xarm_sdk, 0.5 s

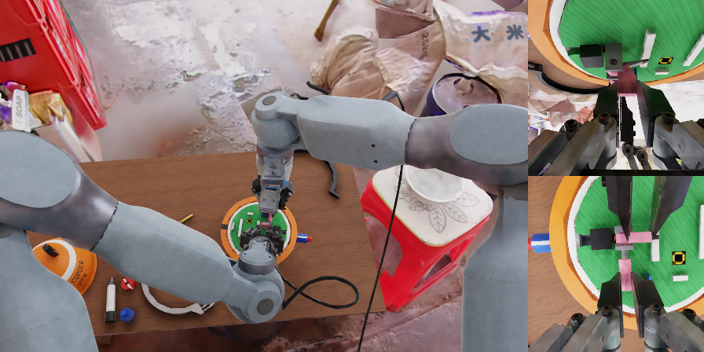R 457 -12 570, -20 5 -98, 18 98 1, 9. L 420 5 586, 66 -12 -74, 19 98 2, 14. Camera 103 31 1381, 50 -4 -87, -8 -100 0
right.set_servo_cartesian([456.8, -11.8, 570.3, 179.4, -12.0, 169.7])
right.set_gripper_position(76)
left.set_servo_cartesian([419.6, 5.5, 585.9, 178.7, 41.9, 168.0])
left.set_gripper_position(120)

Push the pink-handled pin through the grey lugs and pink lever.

right.set_servo_cartesian([447.7, -11.1, 570.7, 179.5, -12.1, 169.8])
right.set_gripper_position(0)
left.set_servo_cartesian([418.6, 4.4, 585.0, 179.2, 41.8, 168.5])
left.set_gripper_position(0)
